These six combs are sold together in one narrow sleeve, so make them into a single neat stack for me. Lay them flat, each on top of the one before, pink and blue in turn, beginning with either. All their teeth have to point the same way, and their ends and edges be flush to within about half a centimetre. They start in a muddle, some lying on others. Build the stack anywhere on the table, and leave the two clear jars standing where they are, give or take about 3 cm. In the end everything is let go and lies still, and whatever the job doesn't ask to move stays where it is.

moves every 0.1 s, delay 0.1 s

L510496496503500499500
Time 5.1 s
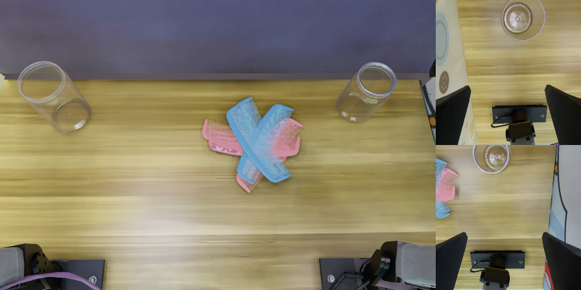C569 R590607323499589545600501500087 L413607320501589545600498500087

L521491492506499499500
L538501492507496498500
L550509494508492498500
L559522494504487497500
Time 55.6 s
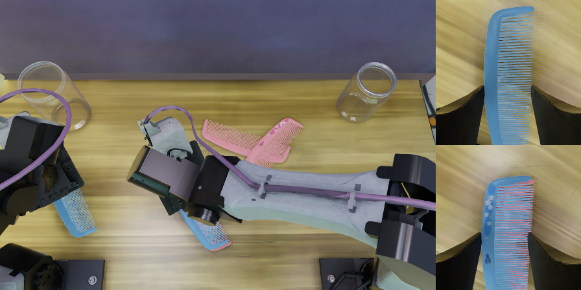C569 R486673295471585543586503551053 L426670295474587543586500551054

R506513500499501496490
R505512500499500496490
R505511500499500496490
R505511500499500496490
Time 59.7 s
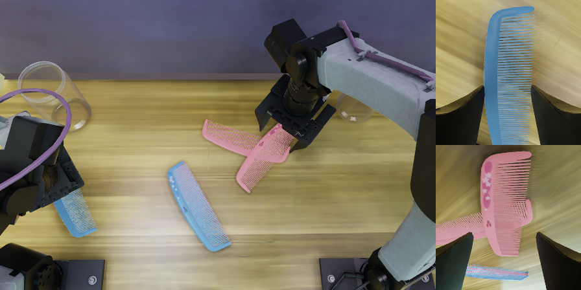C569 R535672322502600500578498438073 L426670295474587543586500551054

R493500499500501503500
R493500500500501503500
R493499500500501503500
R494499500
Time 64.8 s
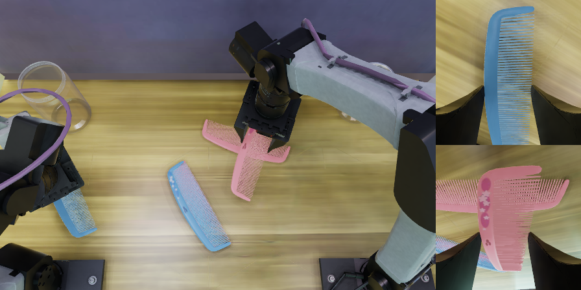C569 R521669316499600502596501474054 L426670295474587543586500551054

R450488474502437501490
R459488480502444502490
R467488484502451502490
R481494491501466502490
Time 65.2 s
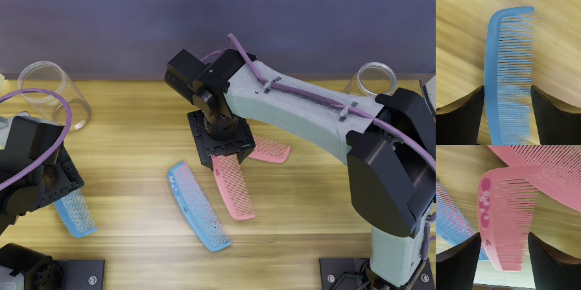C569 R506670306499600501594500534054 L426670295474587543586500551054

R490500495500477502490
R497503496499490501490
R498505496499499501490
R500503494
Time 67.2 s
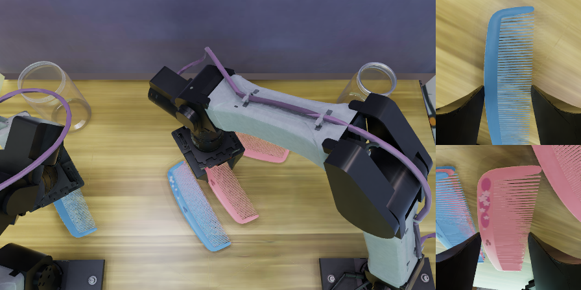C569 R503673304500600500587500550054 L426670295474587543586500551054

R499497501
hold
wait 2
R492495499
R483490497501499502490
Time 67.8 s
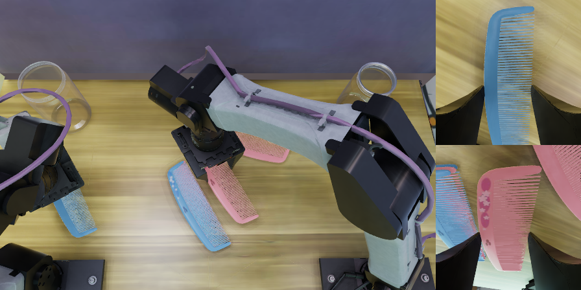C569 R504672303500600500587500550054 L426670295474587543586500551054

R470491488502499503490
R462496478
R465504473
R468511475
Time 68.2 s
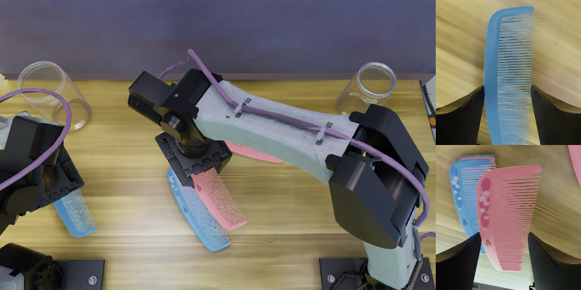C569 R495667298496600503585502553054 L426670295474587543586500551054

R483525482497503496490
R495535487497503494490
R501533494497503494490
R504531496497502494490
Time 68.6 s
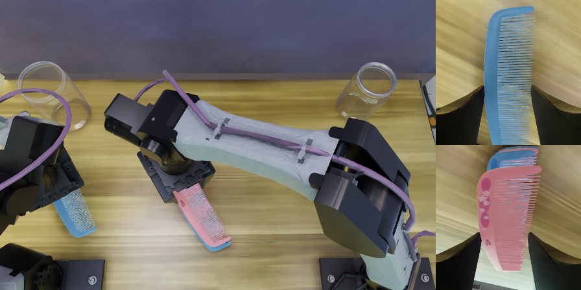C569 R489669292495600502585503553054 L426670295474587543586500551054

R505527497498501494490
R505525497498501495490
R504523498498501495490
R504521498498501495490
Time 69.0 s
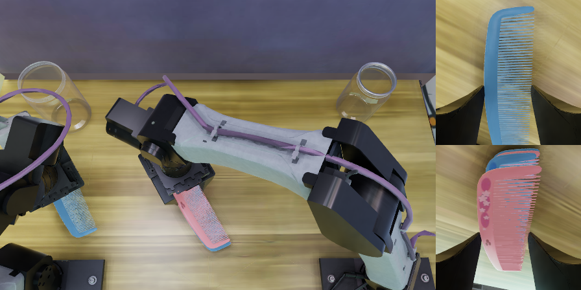C569 R489671292496600502586503552054 L426670295474587543586500551054

R504520498498500495490
R504520498498500495490
R503517498498500496490
R503510499
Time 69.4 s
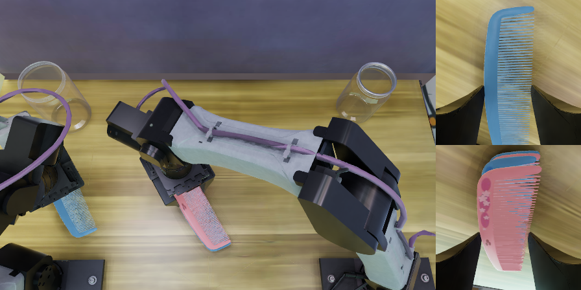C569 R490674291498600500586501551054 L426670295474587543586500551054

R501504500
hold
hold
R500501500500500500534
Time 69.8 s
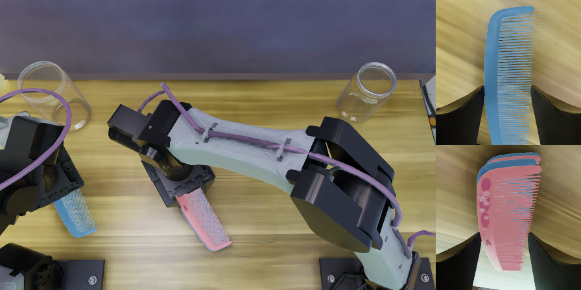C569 R490676291500600500586500551054 L426670295474587543586500551054

R500501500500500500534 L500499500
R495481502502500503523
R490460505504500507500
R501459514505497507500
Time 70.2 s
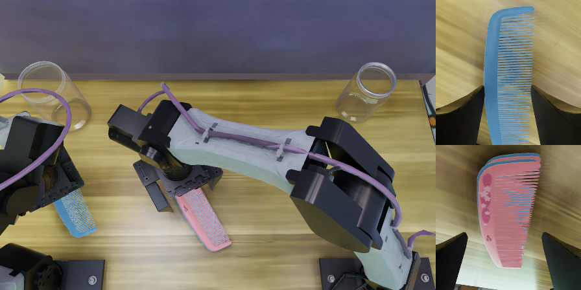C569 R490676291500600499586500551086 L426670295474587543586500551054

R512460523507495507500
R527465542515482512500 L510493502502500499490
R540472560522471516500 L520486503504500497490
R550477571527460520500 L541485497505499496490
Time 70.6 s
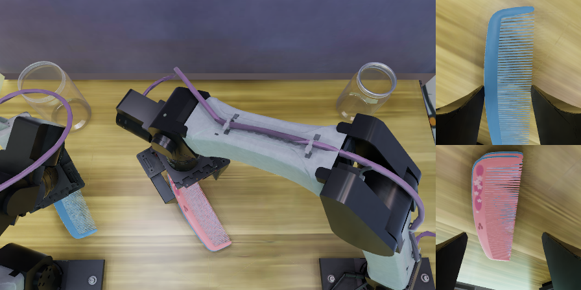C569 R493670297491599506581504558086 L427670295475587543587500550054

R557479571529452521500 L557488489504497496490
R552482558525453517486 L571493480503494496490
R541484544520455515486 L578493478504490495490
R521494524512464510492 L581493474504487493490
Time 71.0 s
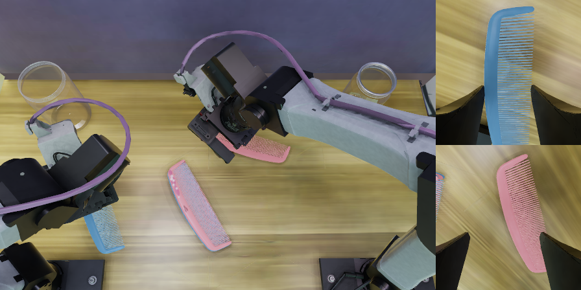C569 R511668321464590523556502583077 L447667288479588542591503541054

R508502510506473507500 L582495470503485491490
R498506500503482504500 L568497472502486491490
R493510495500489502500 L556498475501488492490
R495509494499494501500 L537501482500490493490
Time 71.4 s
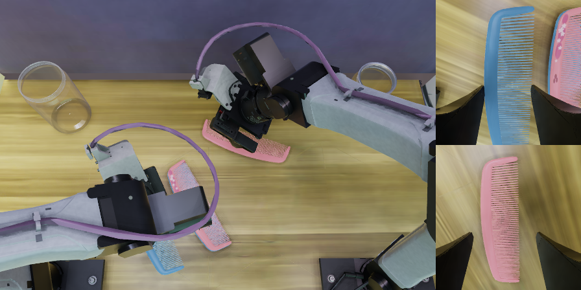C569 R514670326454587518535499594073 L472665279480588543589499545054

R496506494499497501500 L526505488500493494490
R496500496500497501500 L503512500500495500490
R496498498 L487517509501497506490
R497497499 L484515511501499507490
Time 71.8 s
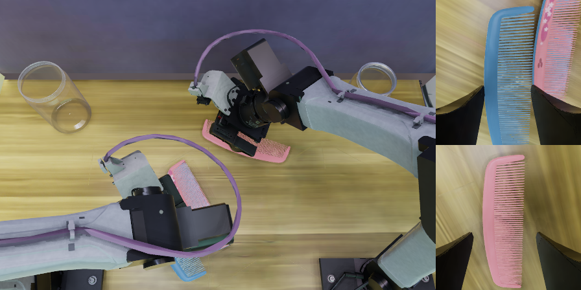C569 R514673324454587516534500594073 L478666277481589542586495551054

R497497499 L482513511502499508490
R497497499 L489508508502501506490
R497497499 L491507506502501505490
R498497500 L492507504501501504490
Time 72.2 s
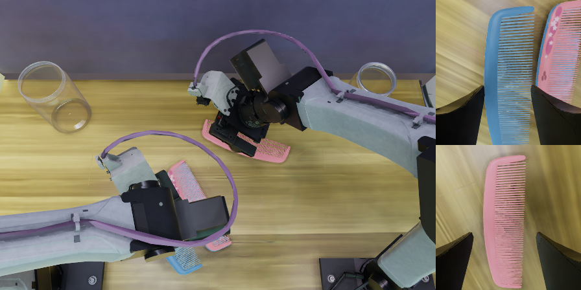C569 R514673324454587516533500594073 L476668279477588542585497552054

R498497500 L492507503501501504490
R498497500 L493506502500501504490
R499497501 L493506502500501504490
R499498501 L495505502500501503490
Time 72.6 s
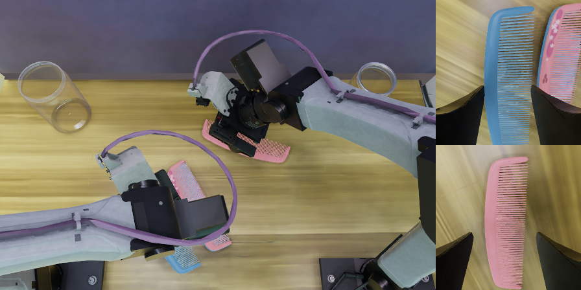C569 R514673324453587515532500595073 L475669280476587543585498552054

R499498501 L496503501
R499498501 L498501501
R499498501
R499498501
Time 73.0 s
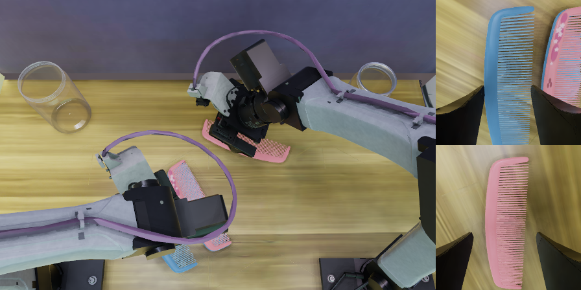C569 R514673324453587515532501595073 L474669280474587543586500551054

R499498501
R499498501
R500498501
R500498502
R500501501 L512496505501500498490
R500504500 L525491510502500496490
R500511500 L539490518503500496490
R500518499 L547490524503500496490
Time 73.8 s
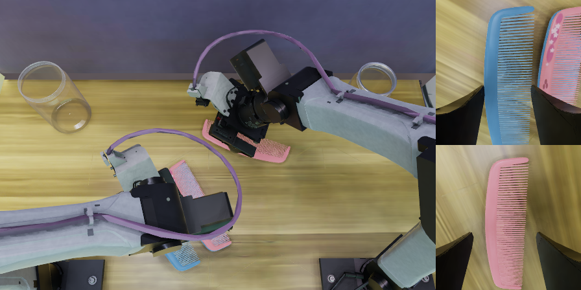C569 R513672324452586516532500595073 L477669282474586543586500551054

R503524495 L544495525503500498490
R506529491497500497500 L539498523503501498490
R507525491497500497500 L525505515502501499490
R507519492497501498500 L512510508501501501490
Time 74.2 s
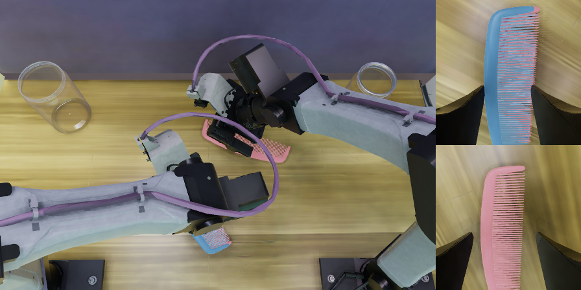C569 R512675325451585518531498595073 L489670289475586545586498552054

R506515493497501498500 L502511502
R506513494497501498500 L500510500500501502490
R506513494497501498500 L498507500
R506513494497501498500 L498506499
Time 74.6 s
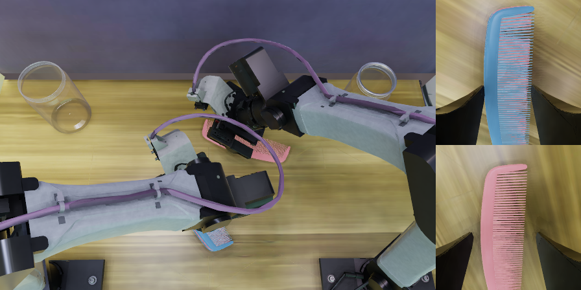C569 R512676325451585518531498595073 L490674290474585545586499551054

R506513494497501498500 L499503500
R505511495498501498500
R503506497
R502502499
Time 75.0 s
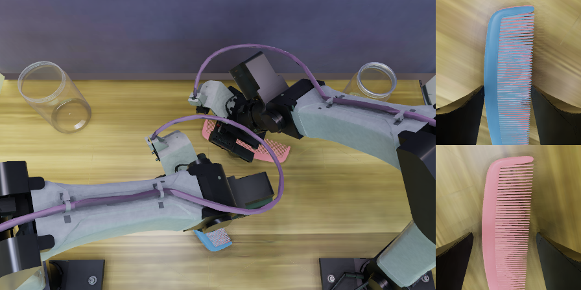C569 R513679324452586516531500595073 L490675290473585545586500551054

hold
hold
R501500500500500500470 L500500500500500500534
R501500500500500500470 L500500500500500500534
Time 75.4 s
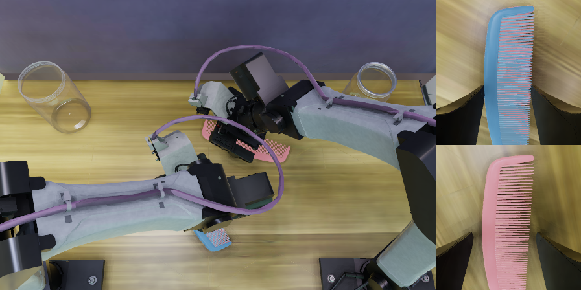C569 R513680324452586516531500595067 L490675290473585545586500551059

R501501499499500499483 L500500500500500500523
R501500499499500500491
R501500500500500500491
R501500500500500500491
R496476505503500502490 L506481502501500496500
R492452511506500505490 L512463504502500491500
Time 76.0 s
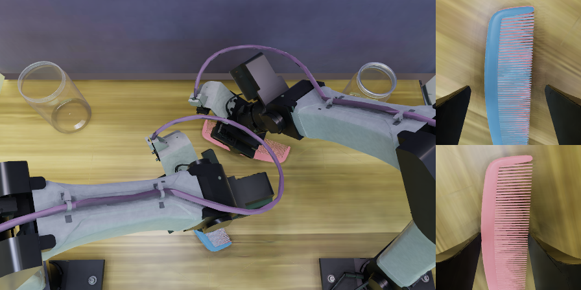C569 R513679324452586516531500595053 L490675290473585545586500551087

R492437511507500506490 L504458500499500490500
R489427515510500508490 L494457496496500490500
R490440508508503507490 L467470491488500488500
R492459499506505505490 L445484487480502485500
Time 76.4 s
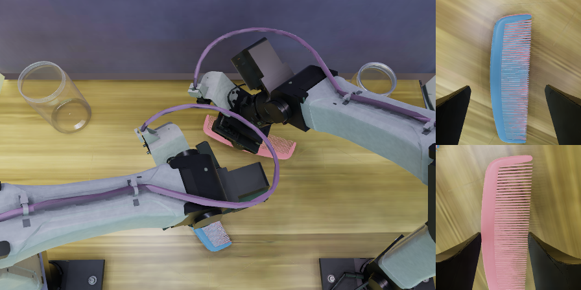C569 R514668323453587516532500595053 L487666290477587544586497552087

R489477482503518504490 L426494483474503483500
R484485468502529504490 L425496480471507481500
R484489456500540503490 L438498477472510482500
R487491454498549502490 L453498475475513483500
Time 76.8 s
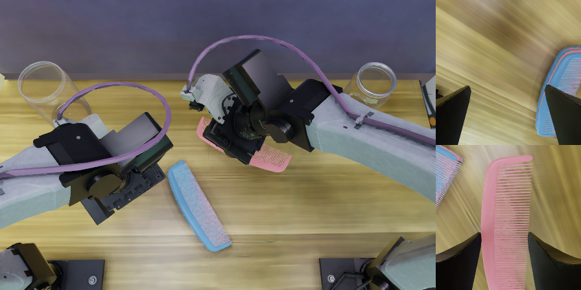C569 R510664314454586523544500590053 L459664289487597522580497560087

R485488469500549503490 L476498477482514486500
R483486483502546504490 L492497483489513489500
R490493497504536504490 L503499491494511492500
R492501504504526503490 L504503496496507495500
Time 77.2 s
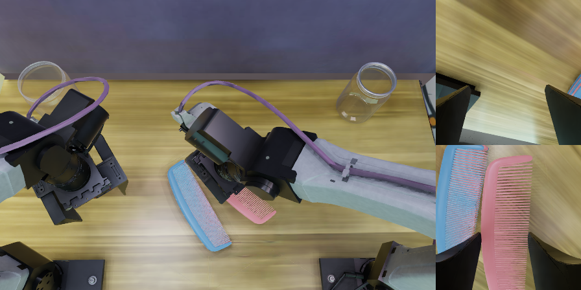C569 R506665298468589534575501566053 L448665285498600505584499555087

R497506508504516502490 L503505495496504498500
R499508507504509501490 L502505496496502499500
R500505505504505501490 L504501497
R500503504503503500490 L504500498
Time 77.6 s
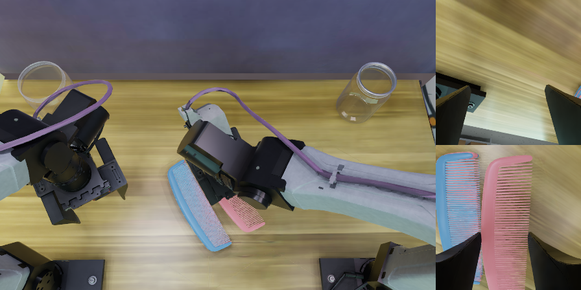C569 R505668298473588540584502554053 L448667284497600501586502551087

R499500504503502500490 L504498499500500497500
R498498505503501500490 L505498499500500497500
R498498505503501500490 L505498498500500497500
R498497505503501500490 L504498499500500497500
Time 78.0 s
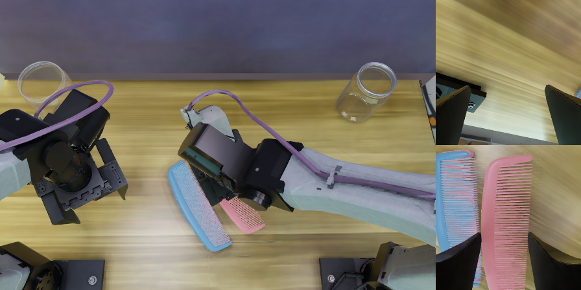C569 R505669298474588540585501553053 L448667284497600501586502551087

R498497505503501500490 L504498499
R497496504503501500490 L504498499
R497497503 L503498499
R497497502 L502499500
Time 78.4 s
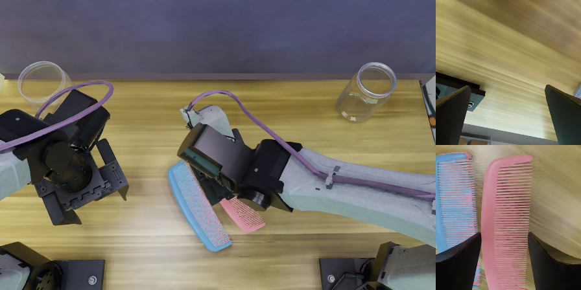C569 R506669299475588541585500552053 L448667283499600500586501551087

R497497502
R497497502
R497497501
R497497501
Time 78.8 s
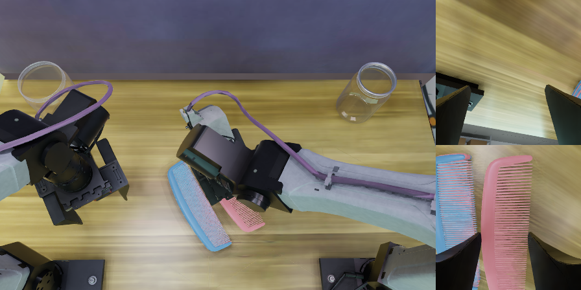C569 R506669299475587542586499552053 L449667283500600501586500551087

R497497501
R498497501
R498498501
hold
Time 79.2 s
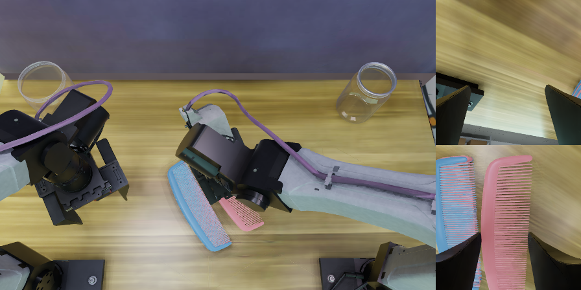C569 R505668299475587543586499552053 L449667283500600501586500551087

hold
hold
hold
R491494499500500502490
R482488498501500503490
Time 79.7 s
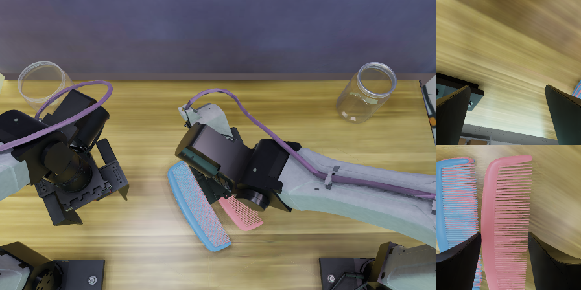C569 R504668299474587543586500552053 L449667283500600501586500551087

R471490490
R467496483
R470503481
R473506483
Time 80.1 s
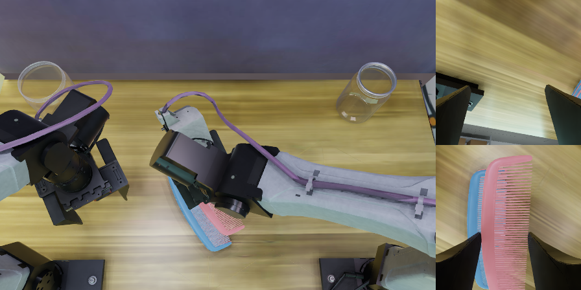C569 R494665296471586543584502554053 L449667283500600501586500551087

R485511490500504499490
R495518494500503499490
R505519498499503498490
R511520498499502496490
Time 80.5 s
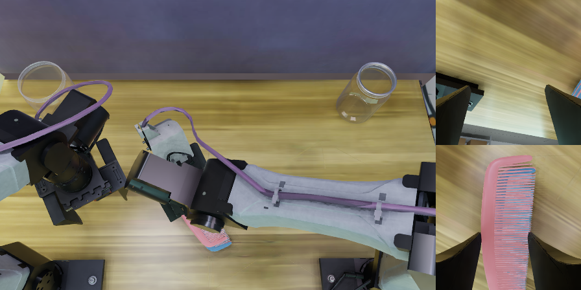C569 R487668292470585543585503553053 L449667283500600501586500551087

R514519496499501495490
R514517497499501495490
R512513497499501496490
R511512498500501496490
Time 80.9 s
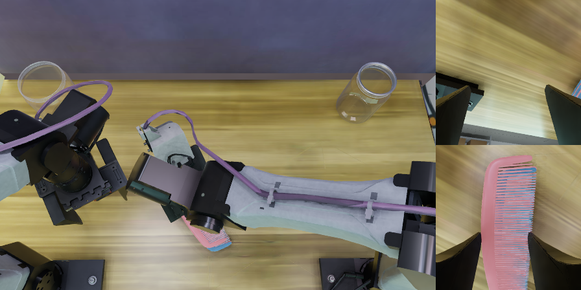C569 R487670292471586543585503552053 L449667283500600501586500551087

R511512498500501496490
R511512498499501496490
R509509498499500497490
R505505499
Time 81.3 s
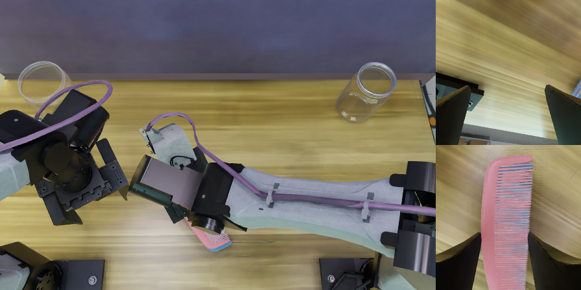C569 R489672291473586543586501552053 L449667283500600501586500551087

R503502499
hold
hold
hold
